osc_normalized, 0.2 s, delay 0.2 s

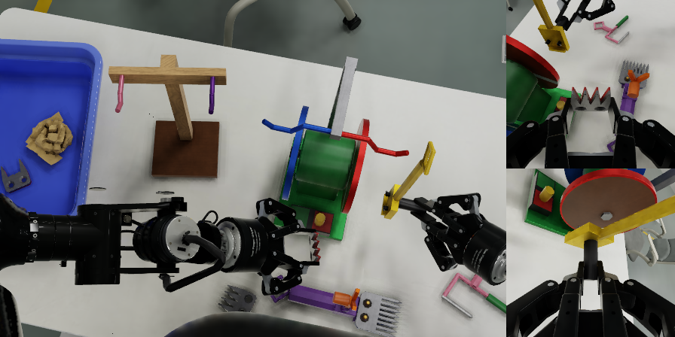R 415 -157 125, 51 67 -54, 72 1 69, 18. L 305 2 136, 31 -71 -64, -94 -31 -12, 46. Camera 78 32 1034, 35 9 -93, 25 -97 0

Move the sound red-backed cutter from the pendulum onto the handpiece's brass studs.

[-0.001, 0.015, 0.004, 0.000, 0.000, 0.000, 1.00, 0.000, 0.000, 0.000, 0.000, 0.000, 0.000, 0.98]
